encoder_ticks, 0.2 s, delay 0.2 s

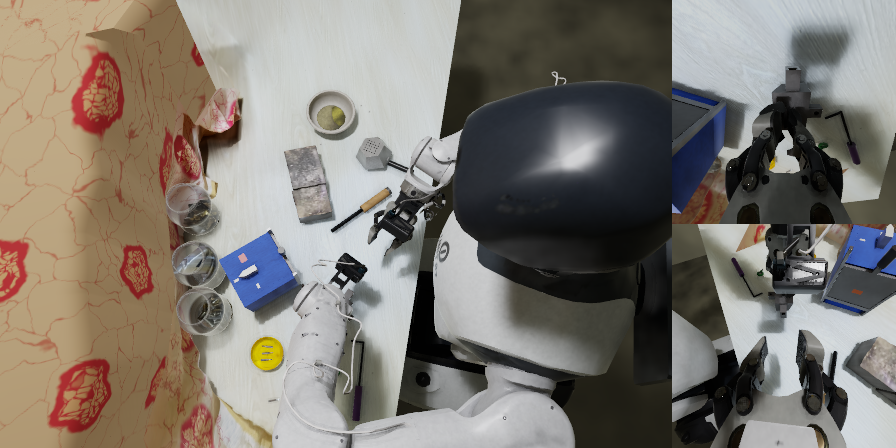R joints -123 -53 85 -136 -70 -36 28, 219 -72 139, 35 79 -50, 91 -41 0, 41. L joints -15 -71 46 -104 29 -21 -31, 295 76 58, -8 -15 -99, -91 42 0, 4. Camera 269 191 1206, 6 -27 -96, -98 -20 0
646,1447,3014,501,1251,1633,2367,41,1872,1244,2567,860,2373,1805,1701,4

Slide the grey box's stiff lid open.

648,1465,3008,501,1255,1648,2360,40,1888,1235,2568,876,2376,1813,1702,0
